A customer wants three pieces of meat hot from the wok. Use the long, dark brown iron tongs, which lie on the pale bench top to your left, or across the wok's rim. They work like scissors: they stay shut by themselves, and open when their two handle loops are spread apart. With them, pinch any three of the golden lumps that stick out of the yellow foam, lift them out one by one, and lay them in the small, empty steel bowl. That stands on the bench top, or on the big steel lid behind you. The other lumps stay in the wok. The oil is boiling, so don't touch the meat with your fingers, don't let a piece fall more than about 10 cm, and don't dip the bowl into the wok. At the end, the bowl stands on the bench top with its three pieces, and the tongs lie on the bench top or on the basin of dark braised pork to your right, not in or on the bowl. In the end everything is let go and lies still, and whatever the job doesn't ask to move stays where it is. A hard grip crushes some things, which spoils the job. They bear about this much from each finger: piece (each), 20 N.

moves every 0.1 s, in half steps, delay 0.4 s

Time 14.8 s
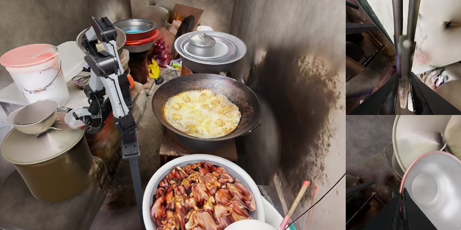C539 R377713486451585483434476571005 L374690603507599512425497566026

R468490598504532507496 L513384576520530521490
R475486576504524505496 L508402565519526519490
R475486576504526505496 L511408562517526518490
R474488583504528505496 L518410559514528516490
R470490597504532505496 L520402571517530518490
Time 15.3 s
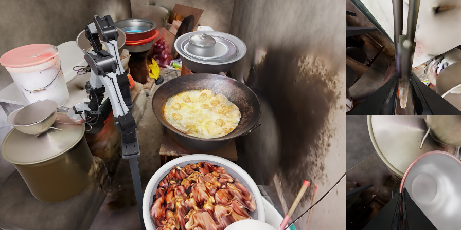C539 R373714499448585491446476581005 L378678612504599513435492576026

R478488577504526505496 L515416562516526516490
R477486580506526504496 L516416560516526516490
R475486587506528504496 L520414559513528514490
R472486603506532504496 L525404566516532516490
R480486579506526504496 L519416555518526515490
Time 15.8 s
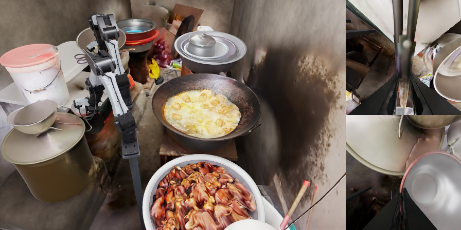C539 R369715512448585499460477589005 L382667621502599517446487583026

R482486578506526504496 L523424549518528515490
R480488583503530503496 L530430545516530516490
R475488600503534503496 L535426552516534516490
R484486577503526503496 L529434541515528514490
R486486577505528502496 L531442536518528515490
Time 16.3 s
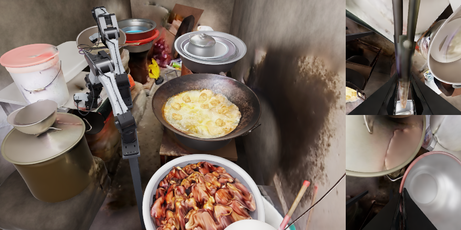C539 R365716527449585510477475594005 L387657632501598520461482590026

R482488584505530502496 L538448529518530515490
R477488601505534502496 L543448532520534514490
R486486577505526502496 L535448528519528512490
R489486578505528502496 L538450525521530512490
R487486585505530502496 L544452523521532512490
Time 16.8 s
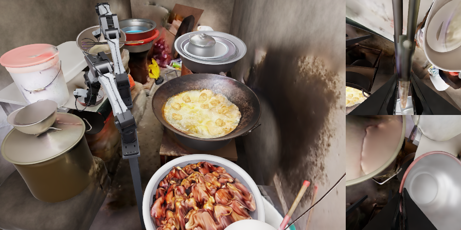C539 R362716539451585517491476597005 L392652637501598522474479594026

R480486602507534502496 L552454522522538514490
R483490605507536502496 L569456516522544514490
R485494609507538502496 L577450516525550512490
R490492582507530502496 L560440507525540511490
R497500565507524502496 L565432505527542510490
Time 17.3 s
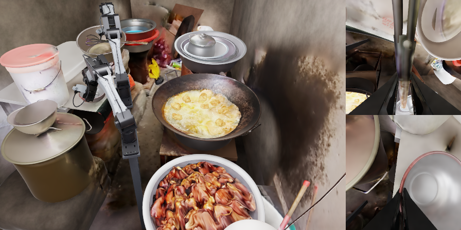C539 R357718553454585525508476597005 L398652642501597526489474596026

R497504554507520502496 L575432508529546511490
R497512546507514502496 L585436509531552510490
R503520533504510501496 L595438506530558509490
R504520524504506501496 L596438503532558508490
R503514522507504502496 L594436502532558508490
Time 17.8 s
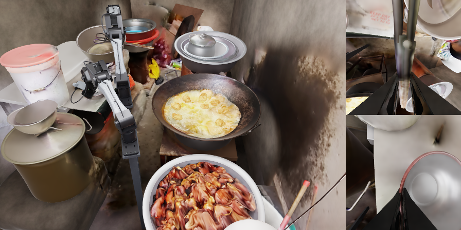C539 R354721568460586533525476594005 L409655645504596528513472595026

R503510522507504502496 L594436497532558506490
R506514519506504500496 L594434495534558505490
R508512516504504501496 L568434496530544502490
R508512516 L563434493528540501490
R510512516 L561432494528536501490
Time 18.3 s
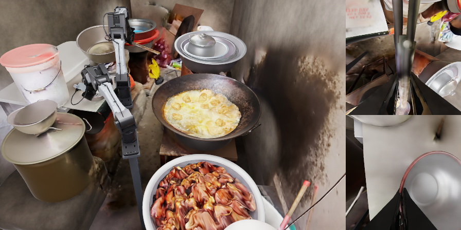C539 R353726571462585535530476592005 L425656647510593534542465584026

R509512514 L558432495528536501490
R510512516 L551432495527530499490
R509512514 L547430495527528499490
R508512512 L540430495527524499490
R508510512 L540430495525522498490
